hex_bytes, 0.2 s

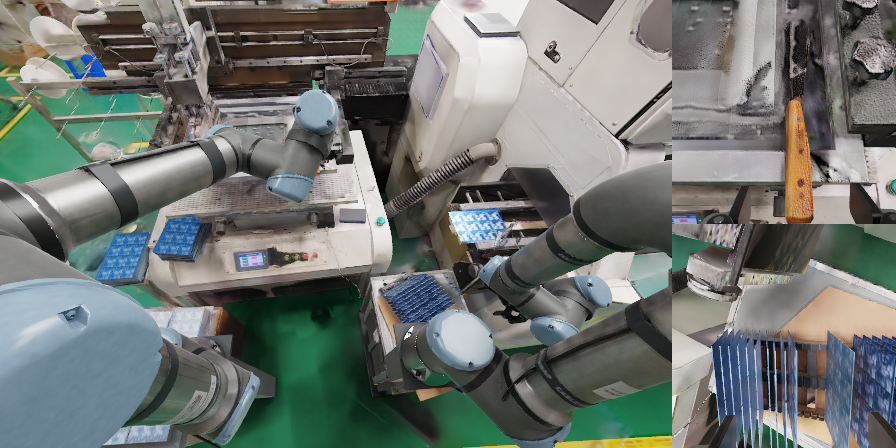R 517 864 280, -26 94 23, 47 33 -82, 88. L -49 537 577, -7 85 52, 99 0 15, 69. Camera 998, 2 83 56, 100 -2 0

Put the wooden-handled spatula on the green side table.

80080080080080080000C8068048688008008007FD
